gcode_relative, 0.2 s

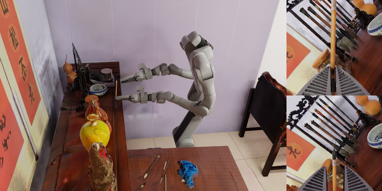R 505 -125 467, 97 3 -25, -18 -62 -77, 35. L 553 -26 377, 98 -19 -9, -19 -62 -76, 8. Camera 517 1572 1486, -8 -82 -56, -99 10 0

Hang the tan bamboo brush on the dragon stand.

T1 G91 G1 X11.0 Y1.4 Z-2.6
T2 G91 G1 X-0.2 Y0.3 Z-0.3 A0.0 B0.0 C0.0 S0.0
